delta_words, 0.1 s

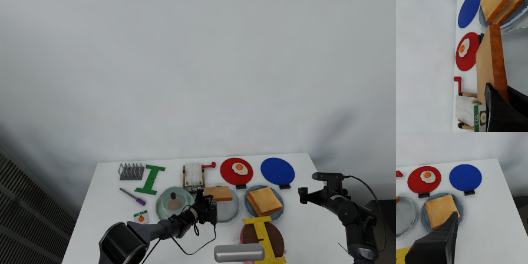R 406 697 381, 6 71 70, 100 -1 -7, 98. L 34 841 431, 55 46 70, 3 82 -57, 9. Camera 959, -2 71 70, 100 2 0

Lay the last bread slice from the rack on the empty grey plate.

R right 0 tipaway 0 open 1 L right 9 down 10 tipaway 1 cw 1 tipleft 1 close 1
